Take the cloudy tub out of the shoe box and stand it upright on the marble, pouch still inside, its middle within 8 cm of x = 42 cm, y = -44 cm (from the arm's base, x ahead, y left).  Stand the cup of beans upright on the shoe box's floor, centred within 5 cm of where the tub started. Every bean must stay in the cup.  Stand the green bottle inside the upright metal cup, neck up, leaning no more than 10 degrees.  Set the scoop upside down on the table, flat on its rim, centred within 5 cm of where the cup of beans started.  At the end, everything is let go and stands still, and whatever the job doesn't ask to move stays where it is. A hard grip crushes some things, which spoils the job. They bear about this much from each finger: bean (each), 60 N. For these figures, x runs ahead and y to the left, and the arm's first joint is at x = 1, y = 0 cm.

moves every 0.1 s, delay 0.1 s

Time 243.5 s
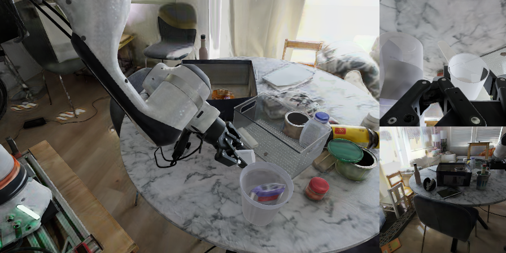C542 R529626353567571479529502596046e421493345

R504493509
R503493509
R502494507
R501495503
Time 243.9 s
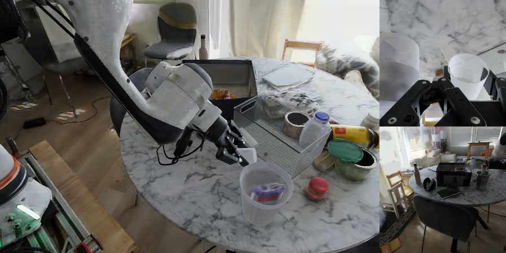C542 R530626354567571479530500595046e422494346

R500496500
R499496498
R499496498
R499497499
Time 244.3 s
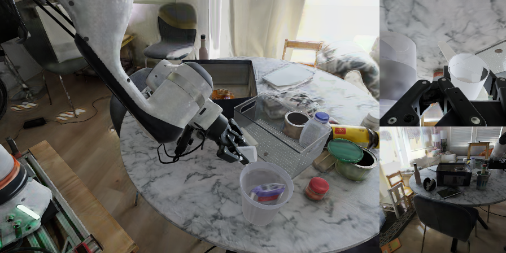C542 R530625355567571479530500595046e422494345

R498497499
R498498499
R497499499
R497500499
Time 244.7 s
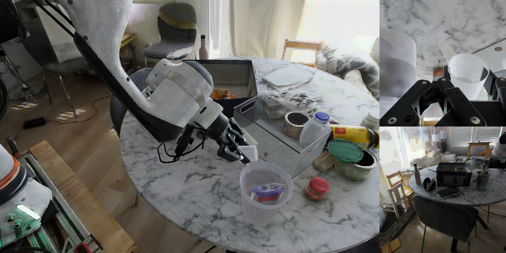C542 R531624355567571479530500596046e421493345

R497500499
R498500498
hold
hold
